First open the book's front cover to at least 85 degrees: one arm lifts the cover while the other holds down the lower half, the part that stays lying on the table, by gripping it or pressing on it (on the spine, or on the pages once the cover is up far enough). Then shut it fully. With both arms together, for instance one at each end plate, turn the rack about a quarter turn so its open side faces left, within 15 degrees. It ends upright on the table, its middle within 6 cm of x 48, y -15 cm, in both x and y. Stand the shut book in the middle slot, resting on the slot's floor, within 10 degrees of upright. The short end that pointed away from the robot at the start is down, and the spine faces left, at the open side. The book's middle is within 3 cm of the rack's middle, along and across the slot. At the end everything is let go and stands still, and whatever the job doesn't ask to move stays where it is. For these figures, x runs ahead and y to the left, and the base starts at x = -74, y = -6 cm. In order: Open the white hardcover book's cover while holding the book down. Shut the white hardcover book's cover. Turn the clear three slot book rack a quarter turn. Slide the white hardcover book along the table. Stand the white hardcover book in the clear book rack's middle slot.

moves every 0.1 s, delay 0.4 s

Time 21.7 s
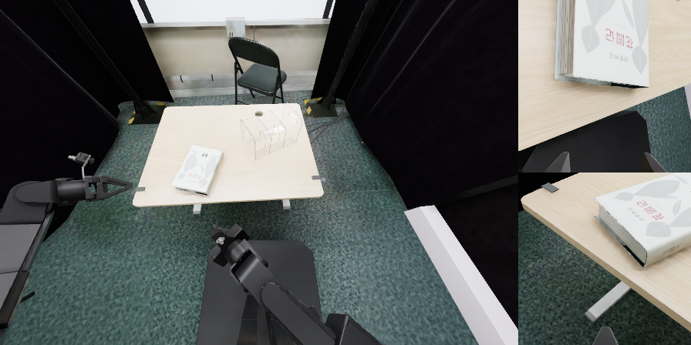C562 R465623267433538564569500573000e564605195 L395616297566563541573433484037e383572204

B520497499
B521498499
B521498499
B521498499
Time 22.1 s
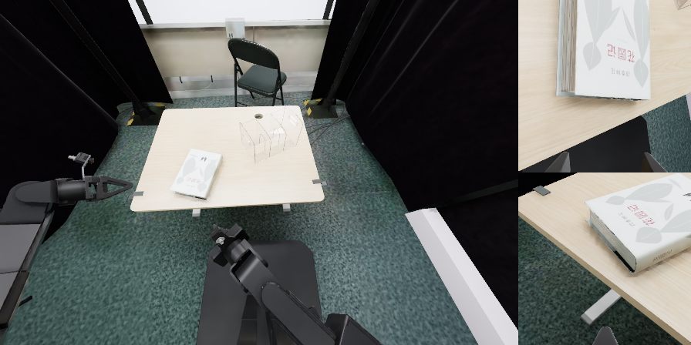C561 R469626270432538563568500573000e568607199 L399619299566563541573433485037e388574206

B520498499
B520498499
B520497499
B520497499
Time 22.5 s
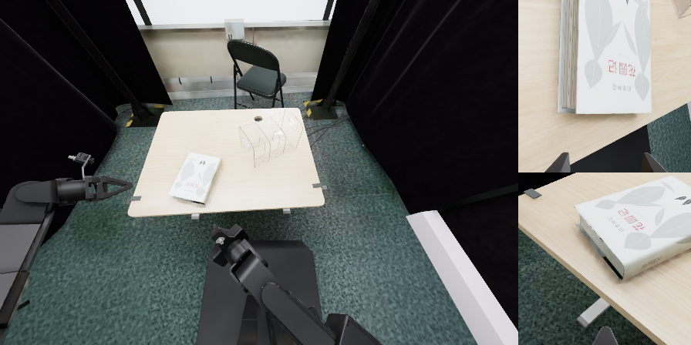C561 R466628270432538563568500573000e565609198 L396620299566563541573433485037e385576207

B520497499
B520498499
B520498499
B520498499
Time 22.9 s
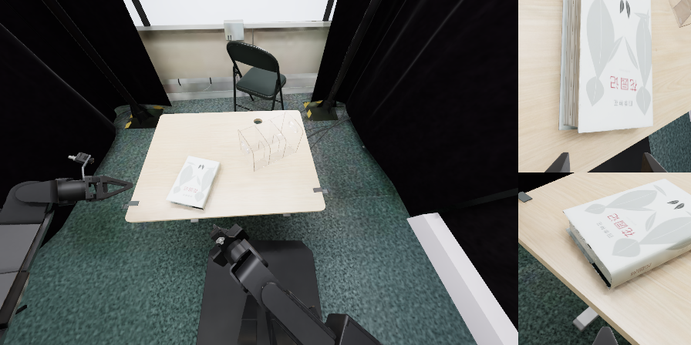C561 R468628276433538564569500573000e566609205 L398621307566563540573433484037e386576214

B521498499
B521498499
B521498500
B520498500
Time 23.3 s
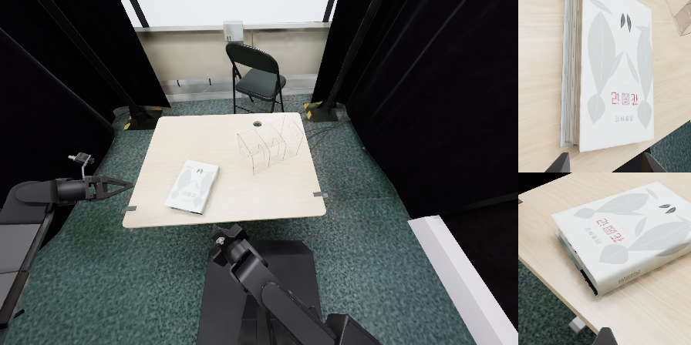C562 R464625272432538563568500573000e563606200 L394618302566563541573433485037e382573209

B520497499
B520497499
B520497499
B520498499
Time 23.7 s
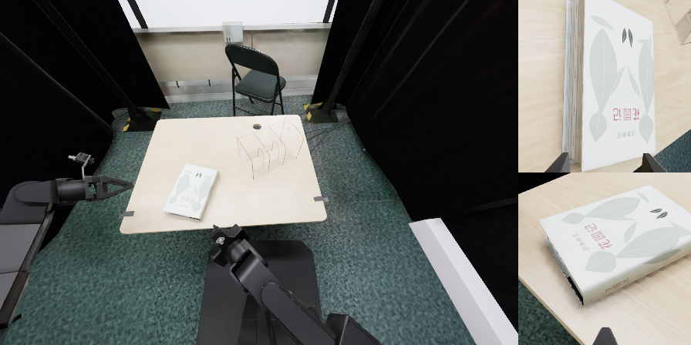C562 R468623268433538564569500572000e566604196 L398616299567563540573433484037e386571206

B520498499
B520498499
B520498499
B521497499
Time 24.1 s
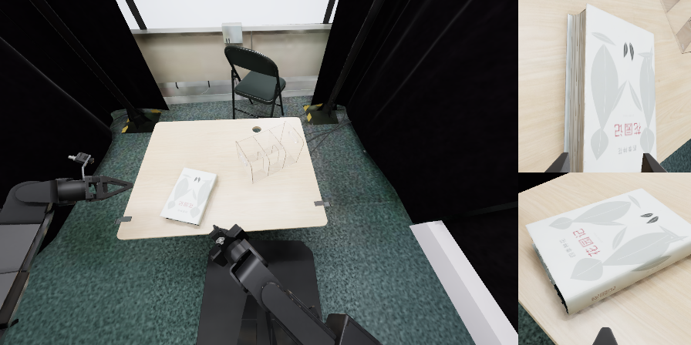C561 R472623273433538564569500573000e570604202 L402616304566563540573433484037e390572211

B521497499
B516498500
B510498500
B505498500
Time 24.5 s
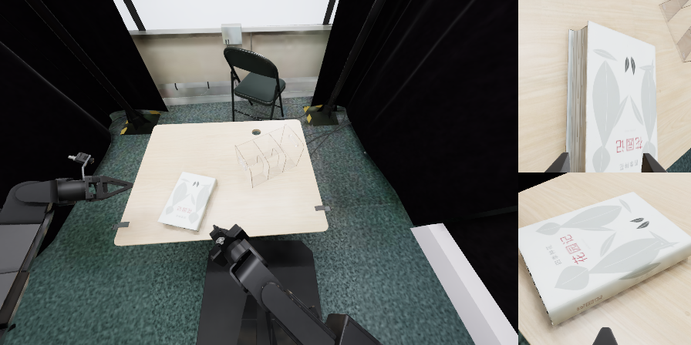C562 R465627272432538563568500573000e564608201 L394620302566563541573433485037e383575209

hold
hold
hold
Re504501506 Le500500499
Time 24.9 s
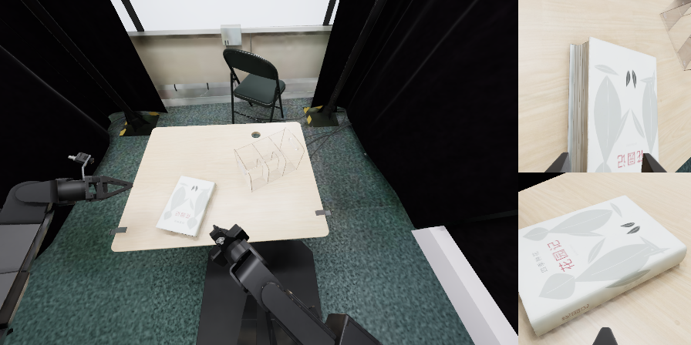C561 R461624269433538564569500572000e559605197 L391617300566563540573433484037e379572207

Re507502512 Le500500499
R490506506501497501500 L508512494499499495500
R487517514501496501500 L517524487498499490500
R483530520501496500500 L523538482496499487500e507508498
R480533522501497500500 L525546479495499487500e507508501
R482533522 L519546477493500491500
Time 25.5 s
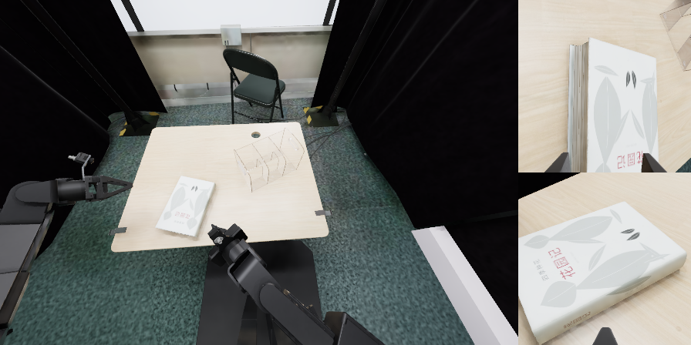C561 R459623270432535564568501573000e558606201 L391617300567562541572433483037e379573207

R485533518499499499500 L516542481495498491500
R493523509 L512526489497499494500
R500513506 L504511497498498497500e501501504
R502503503 L499498505e496496504
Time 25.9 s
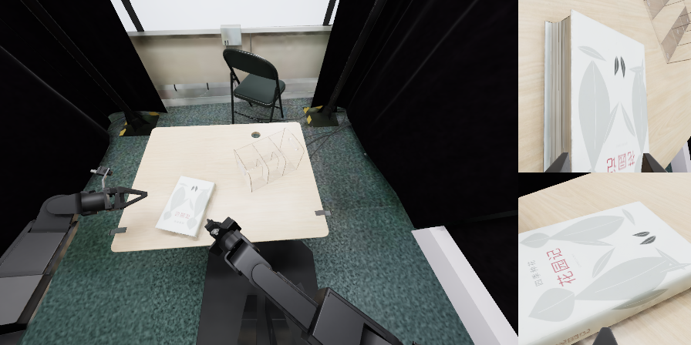C561 R451633277427532561564500577000e555608210 L399630294576552539561422485037e382576207

R501499503 L498497503
R501499503 L500497503
R501499503 L501498503
R501499503 L500498503
